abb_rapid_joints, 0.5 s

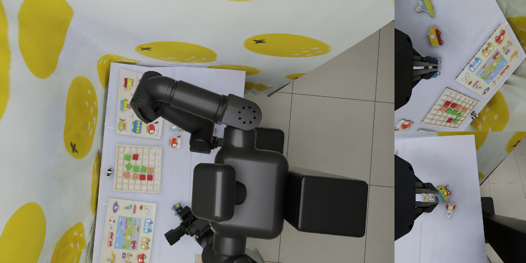R joints -98 -14 159 -155 13 52 42, 84 -176 70, -8 -18 -98, 2 98 -18, 21. L joints 50 29 -11 -145 74 17 62, 180 179 63, 43 -2 -90, 54 -79 28, 7. Camera 129 -119 1473, 0 -5 -100, -100 -10 0
T_ROB_R: MoveAbsJ [-98.5,-14.3,159.2,-155.0,12.7,52.0,42.3], vmax, fine, tool0;
T_ROB_R: g_MoveTo 21.1;
T_ROB_L: MoveAbsJ [50.3,29.5,-11.3,-144.9,73.9,16.6,62.0], vmax, fine, tool0;
T_ROB_L: g_MoveTo 6.9;

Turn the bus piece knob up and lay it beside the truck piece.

T_ROB_R: MoveAbsJ [-96.2,-16.8,163.9,-155.2,19.5,53.0,43.7], vmax, fine, tool0;
T_ROB_R: g_MoveTo 20.3;
T_ROB_L: MoveAbsJ [41.6,26.2,-16.9,-143.4,70.4,25.9,77.8], vmax, fine, tool0;
T_ROB_L: g_MoveTo 0.0;
